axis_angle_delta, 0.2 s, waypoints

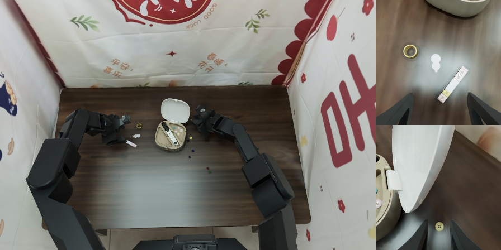R 620 -23 31, 48 68 -55, 82 -57 0, 24. L 547 260 58, 9 -50 -86, -98 -18 0, 59. Camera 56 24 1254, 40 -2 -91, -2 -100 1

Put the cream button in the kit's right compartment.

right position: 0.0 0.1 -1.9; rotation: -0.59 0.75 0.29 1.0; gripper: 2.5
left position: 0.0 0.0 0.0; rotation: -0.34 -0.26 -0.90 0.3
